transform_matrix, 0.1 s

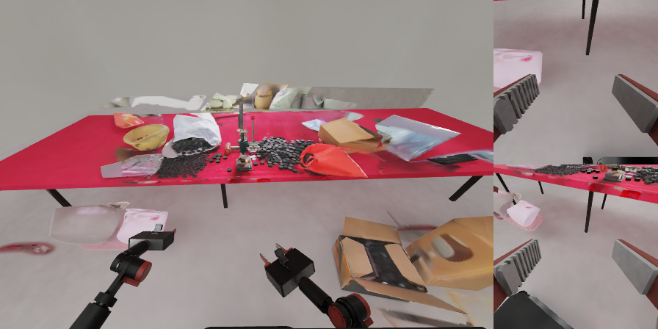R 429 -92 98, 76 45 -47, 50 -86 0, 70. L 555 391 46, 75 0 -66, -1 -100 -1, 70. Base. Camera 104 -2 783, 80 0 -60, 0 -100 -1
right matrix: 0.410 0.505 0.760 0.429 0.236 -0.863 0.446 -0.092 0.881 -0.003 -0.473 0.098; gripper: 0.070
left matrix: 0.661 -0.013 0.750 0.555 -0.019 -1.000 -0.001 0.391 0.750 -0.014 -0.661 0.046; gripper: 0.070
base: 0.000 0.000 0.000

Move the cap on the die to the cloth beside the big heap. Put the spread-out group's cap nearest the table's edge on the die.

right matrix: 0.410 0.505 0.760 0.429 0.236 -0.863 0.446 -0.093 0.881 -0.003 -0.473 0.098
left matrix: 0.634 -0.069 0.770 0.555 -0.055 -0.998 -0.044 0.374 0.771 -0.015 -0.636 0.053
